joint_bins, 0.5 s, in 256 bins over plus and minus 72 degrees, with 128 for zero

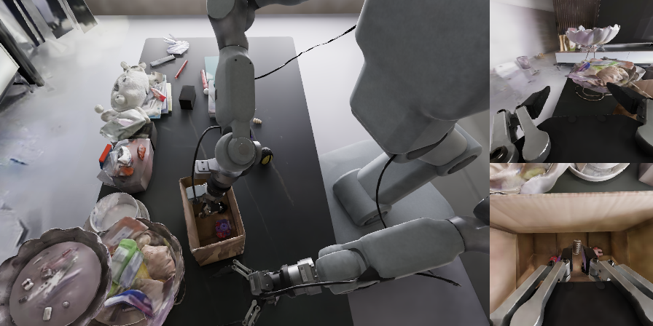R joints 1 65 -77 85 128 -1 57, 495 -53 87, 34 -2 -94, -9 -100 -1, 19. L joints 76 -75 -21 -90 -15 -4 1, 535 208 180, 95 -15 -26, -14 -99 3, 100. Camera 502 323 894, -20 -52 -83, -94 35 0

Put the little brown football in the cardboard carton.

122 130 130 120 124 127 124 1 128 128 128 128 128 128 128 255
